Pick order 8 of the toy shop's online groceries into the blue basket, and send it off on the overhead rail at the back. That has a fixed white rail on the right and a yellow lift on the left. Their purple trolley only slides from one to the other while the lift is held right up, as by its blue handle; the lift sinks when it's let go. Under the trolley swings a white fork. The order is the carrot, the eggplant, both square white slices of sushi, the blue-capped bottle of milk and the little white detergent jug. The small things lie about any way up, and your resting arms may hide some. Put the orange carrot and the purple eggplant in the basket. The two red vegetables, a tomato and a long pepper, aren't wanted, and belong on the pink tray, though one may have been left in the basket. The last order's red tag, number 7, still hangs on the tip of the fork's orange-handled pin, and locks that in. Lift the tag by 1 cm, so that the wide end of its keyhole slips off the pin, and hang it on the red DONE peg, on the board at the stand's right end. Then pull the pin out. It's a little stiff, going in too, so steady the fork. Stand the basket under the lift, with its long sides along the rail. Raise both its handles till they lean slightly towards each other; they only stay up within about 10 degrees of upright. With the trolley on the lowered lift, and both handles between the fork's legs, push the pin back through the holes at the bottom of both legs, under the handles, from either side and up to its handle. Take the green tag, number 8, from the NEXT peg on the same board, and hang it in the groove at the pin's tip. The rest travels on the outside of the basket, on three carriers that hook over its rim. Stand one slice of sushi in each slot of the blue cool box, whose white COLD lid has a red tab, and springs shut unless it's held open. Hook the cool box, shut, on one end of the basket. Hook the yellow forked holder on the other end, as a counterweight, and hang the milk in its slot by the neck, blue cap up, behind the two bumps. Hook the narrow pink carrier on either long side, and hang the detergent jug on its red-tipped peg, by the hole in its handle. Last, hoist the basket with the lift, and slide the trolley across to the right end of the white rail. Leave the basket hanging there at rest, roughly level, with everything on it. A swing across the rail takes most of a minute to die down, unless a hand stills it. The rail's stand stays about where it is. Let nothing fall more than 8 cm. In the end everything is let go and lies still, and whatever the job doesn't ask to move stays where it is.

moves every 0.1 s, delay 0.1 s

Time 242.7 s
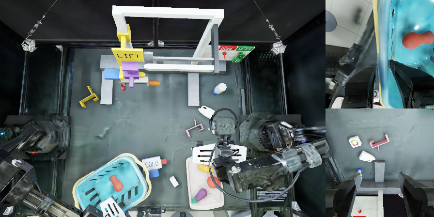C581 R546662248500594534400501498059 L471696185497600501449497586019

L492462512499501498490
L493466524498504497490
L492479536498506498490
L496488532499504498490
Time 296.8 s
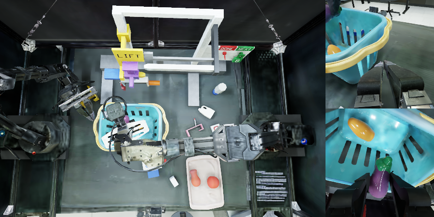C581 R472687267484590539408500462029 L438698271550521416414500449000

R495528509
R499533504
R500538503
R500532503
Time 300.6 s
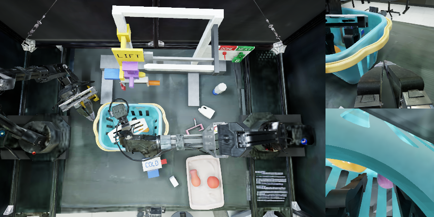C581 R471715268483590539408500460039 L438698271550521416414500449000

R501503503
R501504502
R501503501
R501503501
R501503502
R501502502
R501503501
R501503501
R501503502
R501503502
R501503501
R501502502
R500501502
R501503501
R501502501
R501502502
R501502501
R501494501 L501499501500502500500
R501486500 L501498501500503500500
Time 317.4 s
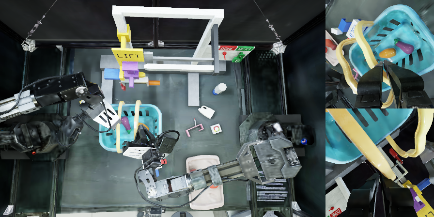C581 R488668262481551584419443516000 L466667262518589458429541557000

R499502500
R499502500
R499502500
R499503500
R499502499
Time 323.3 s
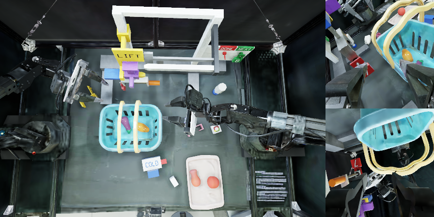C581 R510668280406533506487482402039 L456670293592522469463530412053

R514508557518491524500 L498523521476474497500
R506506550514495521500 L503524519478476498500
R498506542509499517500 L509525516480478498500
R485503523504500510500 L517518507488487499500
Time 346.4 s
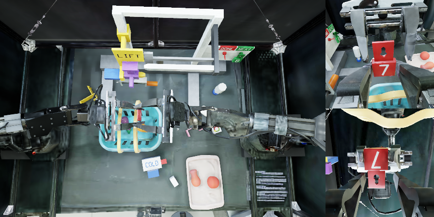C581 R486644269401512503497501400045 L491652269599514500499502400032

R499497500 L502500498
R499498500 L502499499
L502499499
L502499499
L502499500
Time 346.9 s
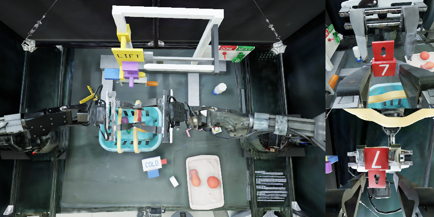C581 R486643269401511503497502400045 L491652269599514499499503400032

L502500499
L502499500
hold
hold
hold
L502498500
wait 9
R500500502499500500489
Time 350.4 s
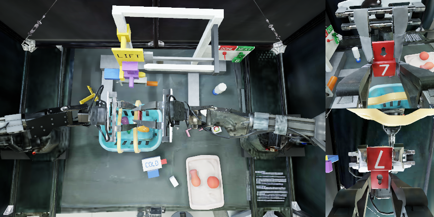C581 R486643269401511503497501400023 L492651269599514500500503400047

L500501498
L500501497
L500502496
L500501495
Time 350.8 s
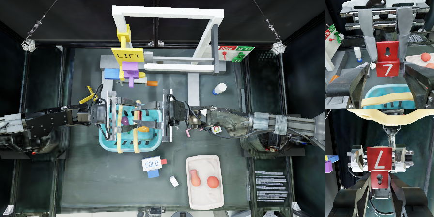C581 R486643269401511503497501400023 L492651270599514501501502400048

L500501495
L500501495
L500501495
L500501495
L500500495
L500500495
L500501495
L500502495
L500501495
L500500495
L500500495
L500501495
L500501495
R513499500 L491500495
R526498500499501500490 L483498495
R541505512494506504490 L469499499
R549514524488511507490 L460501502
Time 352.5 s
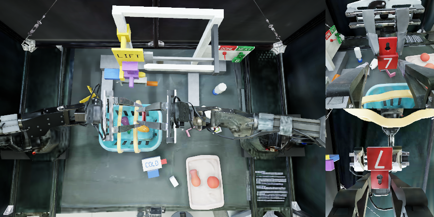C581 R490644269401511503497500400023 L488650270599513501501502400048

R555522537485518510490 L458511519501502499500
R558525541484522511490 L459520533502502496500
R552523537487522509490 L465525537500501496500
R546521533491521507490 L470524531499502497500
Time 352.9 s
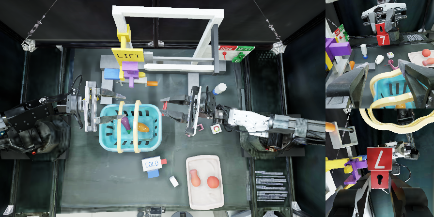C581 R508650279402502521479484404023 L475651279600509502501503400048

R536518525494517504490 L479521519498503498500
R529516520495514503490 L483517514499503498500
R518512512497508501490 L491513505
R509507505498504500490 L496510499
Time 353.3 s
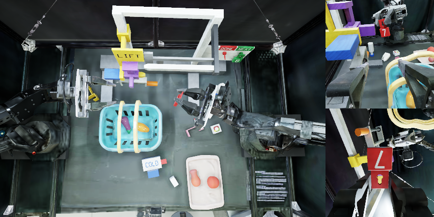C581 R520654288409498540461474411023 L466656289600504501501503400048

R504505501 L499509495
R503506500 L500508493
R502505499 L499508494
R502505499 L499508494
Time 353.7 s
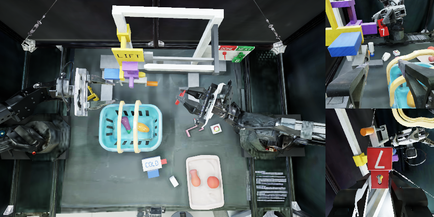C581 R520655289409498542460473412023 L466656289600504500500503400048

R502506499 L500507494
R502505498 L500507494
R502504499 L500508495
R502505499 L500507495
R502506499 L500507495
R502506499 L500507494
R502506499 L500507494
R502504499 L500506495
R502505499 L500507495
R502505499 L500507495
R502506499 L500507495
R502505499 L500507494
R502505499 L500507495
R501506499 L500508495
R501505498 L500507494
R502506499 L500507494
R501506499 L500507495
R502505499 L500507494
R502505499 L500507494
R502505499 L500507495
R501506499 L500507495
R502505499 L500507495
R501504499 L500507495
R501504499 L500507495
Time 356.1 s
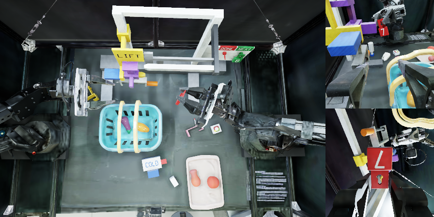C581 R521655289409498542460473412023 L466657289600505500500503400048

R501504499 L500505495
R501504499 L500503496
R501504499 L500502497
R501503499 L500502497
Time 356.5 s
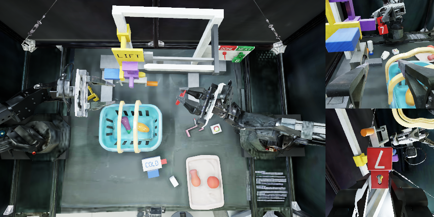C581 R521655289409498542460474412023 L466658288600505500500502400048

R501503499 L500502497
R508507504500503499490 L496504504
R515510509500507500490 L492506510499500499500
R526514515499513501490 L484510521499500497500
R533518519498517501490 L479514528499500496500
R544524526498524499490 L481515531499500496500
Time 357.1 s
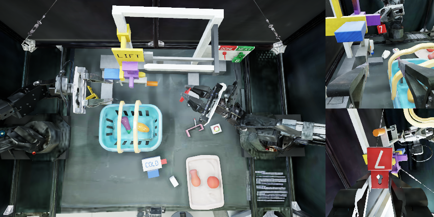C581 R528658294416497554449472419023 L462661294600503499499501400048

R553527532498530497490 L485514530499500496500
R556529534499533493490 L501507518500501497500
R556529533500534491490 L514500509
R552529531500534488490 L515497501
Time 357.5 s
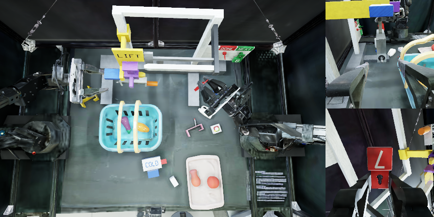C581 R546666305442501581421476444023 L459665301600499500500500400048

R549527528500534486490 L510496499
R545525524499533484490 L504496501
R540521523499533485490 L502497501
R533516523499529487490 L502497501
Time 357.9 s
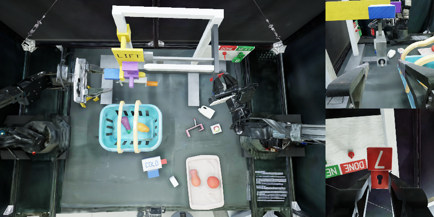C581 R563674314479508597402492480023 L461665301600499499499500400048

R528514524499525489490 L501497501
R518510526500516494490 L502497501
R509507525500507497490 L501497501
R503504517 L501497501
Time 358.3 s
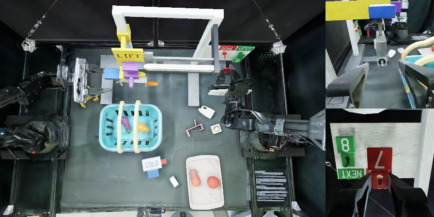C581 R569677321500509600400501500023 L461665301600499499499500400048

R500502508 L501497501
R498501503 L501496501
R498501502 L501497501
R498500502 L502496500
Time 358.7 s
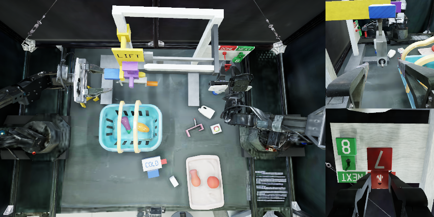C581 R570678324501510600400502501023 L461665301600499499499500400048

R498501501 L502496500
L502497501
L501496501
R499500502 L501496501
L501496501
L502497500
L502496500
L501497501
L501497500
L501497500
L501497500
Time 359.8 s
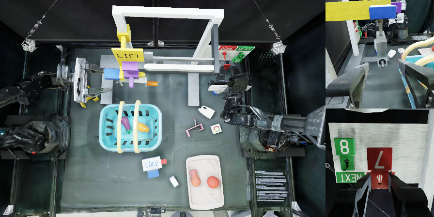C581 R570678324501509600400502501023 L462665301600499499499500400048

L501497500
L501498500
L501497500
L501498500
L501497500
L501497500
R499501503 L501497500
R499500507 L501498501
R499500506 L501497500
R499500506 L501497500
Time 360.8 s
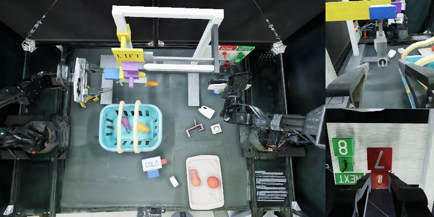C581 R569678326502509600400502501023 L462665301600499499499500400048

R498500506 L501497500
R499500507 L501497500
R499500507 L501497500
R498500507 L501498500
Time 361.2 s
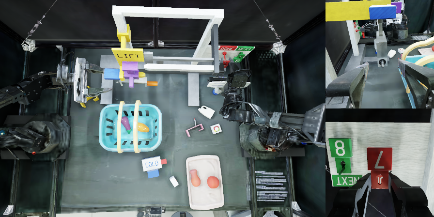C581 R569678328502509600400502501023 L462665301600499499499500400048

R499500506 L501497500
R499500504 L501497500
L501497500
L501497500
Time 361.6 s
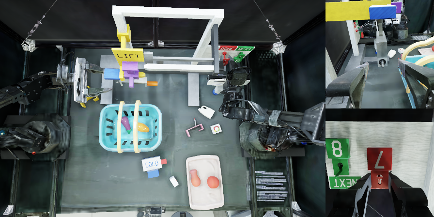C581 R569678330502509600400502501023 L462665301600499499499500400048

L501497500
L501497500
L501498500
L501497500
L501497500
L501497500
L501497500
L501497500
L501497500
L501497500
R500501503 L501497500
R500501506
R500501508 L501498499
R500502508
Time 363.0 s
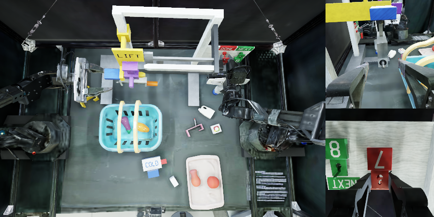C581 R569678331501509600400502501023 L462665301600499499499500400048

R500501507
R499502507
R499502505
R499501502
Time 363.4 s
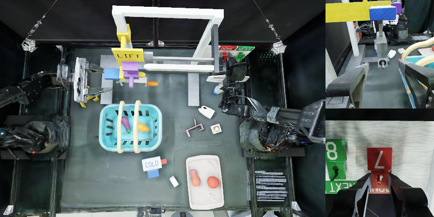C581 R569679334502509600400502501023 L462665301600499499499500400048

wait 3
R499502500
R499505500
R500507500
R499507499
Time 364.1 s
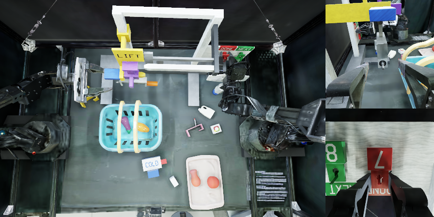C581 R569680334502510600400502502023 L462664301600499499499501400048

R498504498
R499503498
R498502498500499499518
R498501498500499499518
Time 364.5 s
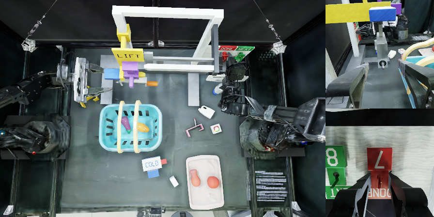C581 R569681334502510600400502502024 L462664301600499499499501400048

R499501498500499500515
R499501498
R499501498
R499501498
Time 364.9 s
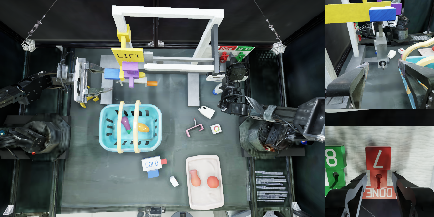C581 R569681334502509600400501502039 L462664301600499499499501400048

R499501498
R499501498
hold
R500502498
R499501498
R500502498
R499501498
R499501498
R500501498
R500502498
R499501498
R500501498
R499501498
R499501498
R499502490 L505500500
R499502483 L511499500
R497502469500500500500 L515499500
R496501460499500501500 L517500500
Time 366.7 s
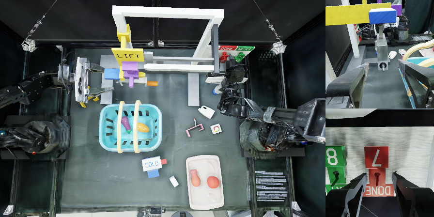C581 R568681330502509600400501502039 L464663301600499499499501400048

R480497459499501513500 L517501501
R466494463499503523500 L517501501
R457492468498505530494 L517501500
R453492469498506531494 L517501500
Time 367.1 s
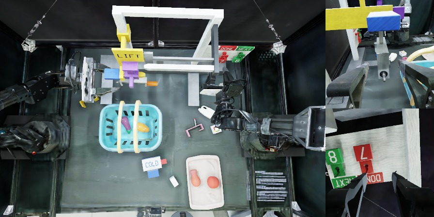C581 R558679317503511599403477506038 L470663301600499499499501400048

R452492470498506531500 L512501500
R451491470498505531500 L506502501
R450491470498505531500 L503502501
R450491470498505531500 L502502501
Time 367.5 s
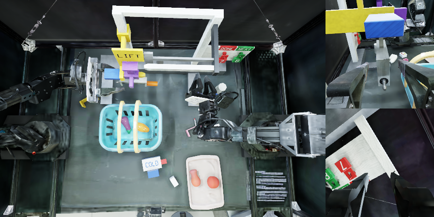C581 R541676308505515599421441513034 L472663301600499499499501400048

R449491470498505531500 L502502501
R450491470499505531500 L501503501
R456491473499504527500 L501503500499500500460
R462492476499503523500 L501503501499500500460
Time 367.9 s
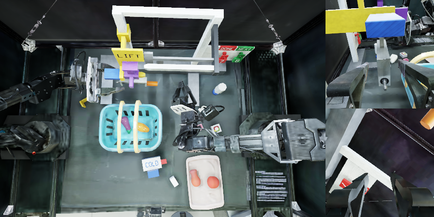C581 R523674298505519598450415519034 L472663301600499499499501400036

R472493481499502518500 L502502501499500500464
R478494485499502514500 L501503500499500500481
R487496490499500507500 L501502500500500500481
R493497493 L501502500499500500481
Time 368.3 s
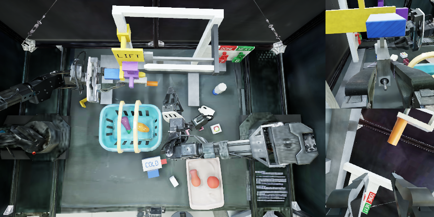C581 R515672294505521598467408521034 L472663301600498499499502400019

R497498496 L501503500
R498498496 L501502500
R498498496 L501502500
R499498496 L501502500
R499498496 L501502500
R498498497 L501502500
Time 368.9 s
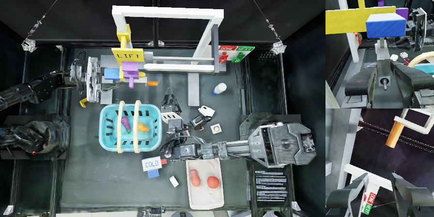C581 R515672293504521598467408521034 L472663301600498499499502400019

R499498498 L501503499
R500498498 L501502500
R499498497 L501502500
R499498498 L501502500
R500498498 L501502500
R499498498 L501502500
R499498497 L501502499
R499497497 L501502500
R499497497 L501502499
R499498498 L501502499
R499498498 L501502500
R499498497 L501502500
R500498498 L501502500
L501502499
L501502500
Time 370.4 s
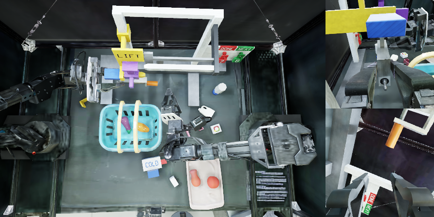C581 R515672293504521598467408521034 L472663301600498499499502400019

R500498500 L501502500
L501502500
R500498500 L501502500
L501503500
R500498500 L501502500
R494497497500501504500 L501503500
R489496494500502509500 L501503500
R479495488500503515500 L501503500
